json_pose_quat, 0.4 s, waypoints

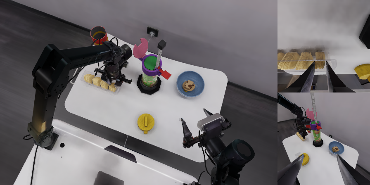R 257 -211 242, 69 64 -34, 68 -73 0, 87. L 328 151 44, -20 0 -98, -2 -100 0, 28. Camera 75 -68 912, 28 10 -95, 34 -94 0
{"right": {"position": [0.257, -0.211, 0.242], "rotation": [0.210, -0.762, -0.301, -0.533], "gripper": 0.087}, "left": {"position": [0.328, 0.151, 0.044], "rotation": [0.001, 0.995, -0.008, -0.103], "gripper": 0.028}}

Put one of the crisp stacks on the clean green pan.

{"right": {"rotation": [0.209, -0.763, -0.301, -0.533], "gripper": 0.088}, "left": {"position": [0.326, 0.151, 0.052], "rotation": [0.002, 0.994, -0.007, -0.107], "gripper": 0.024}}
